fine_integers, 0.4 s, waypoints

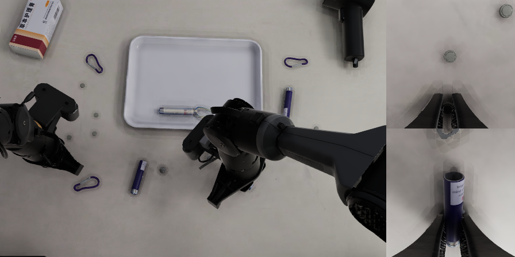R 188 -92 14, -13 -16 -98, 78 -63 0, 12. L 238 252 13, 11 -8 -99, -52 -86 1, 7. Camera -6 11 856, 33 -1 -94, 1 -100 1
18774,-9175,1398,27450,13107,-2919,1166,23786,25180,1257,29722,-8284,2039,674

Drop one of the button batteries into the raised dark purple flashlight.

20763,-7164,7398,28586,13463,461,692,23783,25380,1057,29854,-8161,1945,214
